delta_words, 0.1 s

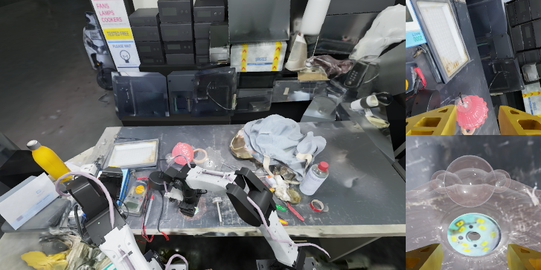R -72 805 356, 2 100 -1, 30 1 95, 46. L -322 547 354, -25 41 88, 28 -84 47, 31. Camera 842, -2 71 70, 100 3 0

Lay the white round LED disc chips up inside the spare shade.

R left 10 up 32 away 6 tipaway 2 tipleft 3 open 6 L right 0 tipaway 0 close 1
